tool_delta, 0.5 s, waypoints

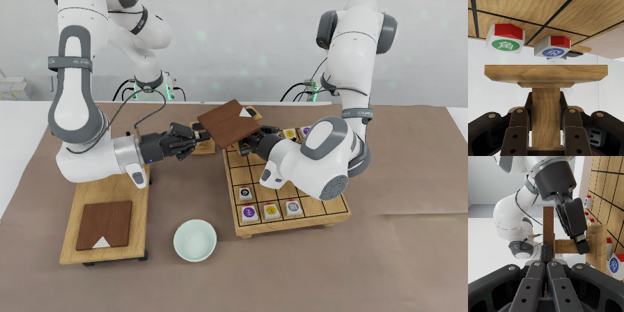R -65 602 500, 95 0 30, 0 100 0, 1. L 41 672 578, -52 37 77, -83 0 -56, 27. Camera 873, 1 81 59, 100 -2 0

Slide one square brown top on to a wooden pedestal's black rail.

R485500540500501500499 L500500500499500500473
